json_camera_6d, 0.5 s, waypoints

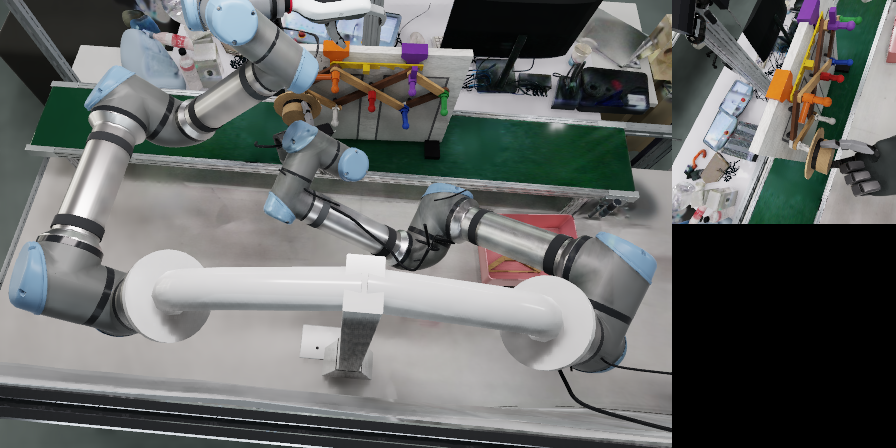R -114 -311 1372, 4 -92 40, -52 33 79, 81, tips -31 83 208, -28 178 208, -24 122 123, -46 121 109, -64 115 91. L 52 -424 1055, 40 42 81, 86 -48 -18, 81, tips 37 83 204, 31 178 204, 26 121 119, 47 120 105, 66 113 87. Camera 1623, 0 -40 -92
{"right": {"position": [-0.114, -0.311, 1.372], "rotation": [0.852, 0.238, 0.466, -0.522, 0.325, 0.788], "gripper": 0.081, "thumb": [-0.031, 0.083, 0.208], "index": [-0.028, 0.178, 0.208], "middle": [-0.024, 0.122, 0.123], "ring": [-0.046, 0.121, 0.109], "little": [-0.064, 0.115, 0.091]}, "left": {"position": [0.052, -0.424, 1.055], "rotation": [-0.314, -0.768, 0.558, 0.859, -0.480, -0.178], "gripper": 0.081, "thumb": [0.037, 0.083, 0.204], "index": [0.031, 0.178, 0.204], "middle": [0.026, 0.121, 0.119], "ring": [0.047, 0.120, 0.105], "little": [0.066, 0.113, 0.087]}}

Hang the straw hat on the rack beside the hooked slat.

{"right": {"position": [-0.114, -0.322, 1.387], "rotation": [0.852, 0.236, 0.466, -0.522, 0.325, 0.789], "gripper": 0.034, "thumb": [-0.031, 0.083, 0.208], "index": [-0.028, 0.178, 0.208], "middle": [-0.024, 0.122, 0.123], "ring": [-0.046, 0.121, 0.109], "little": [-0.064, 0.115, 0.091]}, "left": {"position": [0.052, -0.424, 1.055], "rotation": [-0.314, -0.768, 0.559, 0.859, -0.480, -0.177], "gripper": 0.087, "thumb": [0.037, 0.085, 0.203], "index": [0.031, 0.176, 0.204], "middle": [0.026, 0.121, 0.119], "ring": [0.047, 0.120, 0.105], "little": [0.066, 0.113, 0.087]}}
